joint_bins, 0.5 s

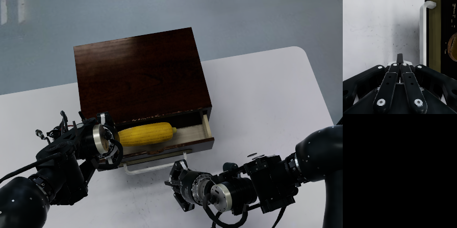R joints 101 -15 -33 108 82 -22 20, 340 -7 139, 39 41 -82, 91 -1 42, 0. L joints -116 13 46 -76 -83 21 26, 461 109 197, 33 -17 -93, 94 -1 33, 33. Camera 98 40 1155, 39 -8 -92, -20 -98 0

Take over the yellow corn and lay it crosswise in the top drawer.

128 128 128 128 128 128 128 0 137 123 129 137 130 125 126 0
